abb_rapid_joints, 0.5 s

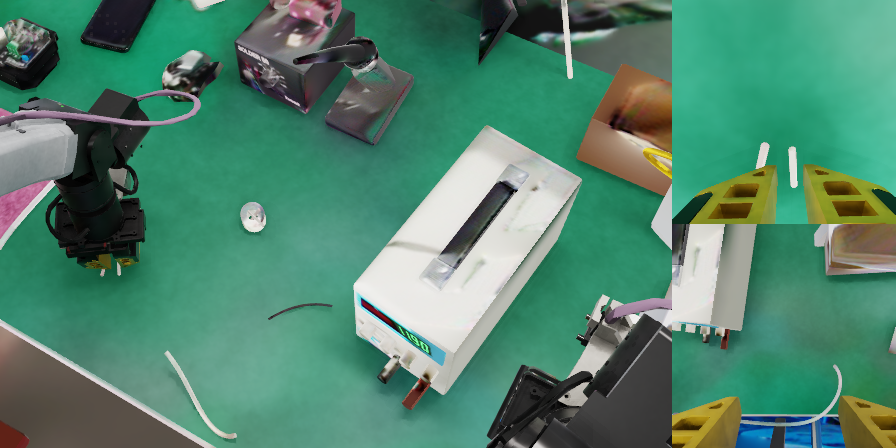R joints -12 77 98 -82 -6 -11, 283 -277 312, 49 0 -87, 0 -100 0, 52. L joints 7 110 69 -55 2 -30, 311 264 17, -9 -4 -100, 60 -80 -3, 14. Camera 45 -201 947, 42 23 -88, 49 -87 0
T_ROB_R: MoveAbsJ [-12.5,77.4,97.9,-81.6,-5.7,-10.9], vmax, fine, tool0;
T_ROB_R: g_MoveTo 52.2;
T_ROB_L: MoveAbsJ [6.7,110.2,69.3,-54.5,1.5,-30.2], vmax, fine, tool0;
T_ROB_L: g_MoveTo 13.6;

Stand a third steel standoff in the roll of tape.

T_ROB_R: g_MoveTo 52.0;
T_ROB_L: MoveAbsJ [7.0,109.5,69.2,-51.3,1.3,-31.5], vmax, fine, tool0;
T_ROB_L: g_MoveTo 12.8;
